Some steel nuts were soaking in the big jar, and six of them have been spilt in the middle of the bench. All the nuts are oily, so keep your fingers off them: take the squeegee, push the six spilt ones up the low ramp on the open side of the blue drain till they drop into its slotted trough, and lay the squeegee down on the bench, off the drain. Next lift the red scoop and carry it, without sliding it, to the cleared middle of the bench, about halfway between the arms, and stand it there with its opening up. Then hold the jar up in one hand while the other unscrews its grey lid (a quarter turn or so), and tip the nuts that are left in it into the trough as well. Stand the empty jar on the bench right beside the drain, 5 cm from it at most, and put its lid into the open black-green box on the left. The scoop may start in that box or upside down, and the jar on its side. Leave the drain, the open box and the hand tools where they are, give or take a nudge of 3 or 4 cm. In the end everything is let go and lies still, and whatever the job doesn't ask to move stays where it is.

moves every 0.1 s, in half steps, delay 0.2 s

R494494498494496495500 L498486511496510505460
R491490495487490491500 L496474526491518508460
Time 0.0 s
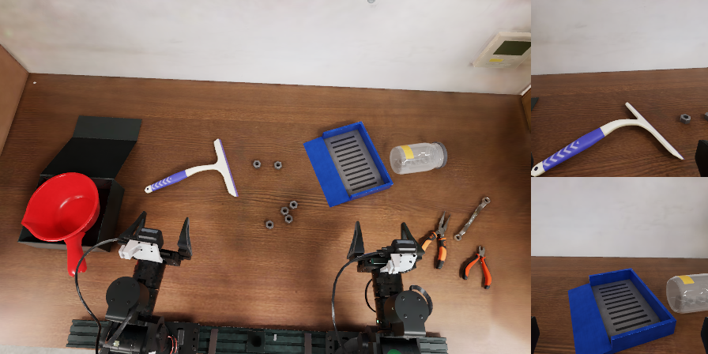C568 R563678296501505600600502499095 L445679302512510599599501488095

R482468490480480483500 L501464538484534515482
R473434485481472479500 L516448543487550518500
R462416480481462479500 L522454545489560522500
R456416478481456479500 L526462543492566522500
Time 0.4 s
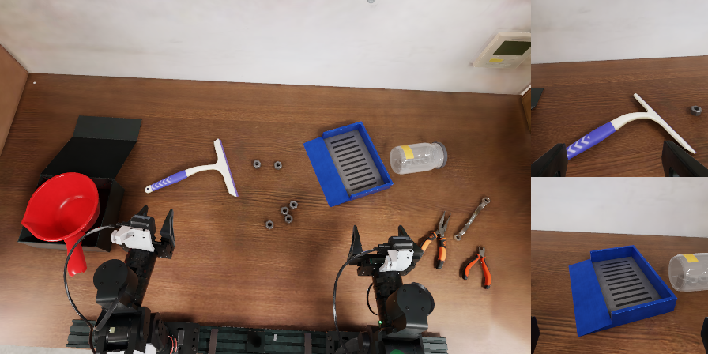C568 R562681294496522597600498504095 L440678309515523596599502484056

R450412472485452484500 L526474543493566523500
R444406470486448488500 L522482542493564523500
R442396469491446495500 L516488543496560523500
R441390470496446499500 L509494545500556524500
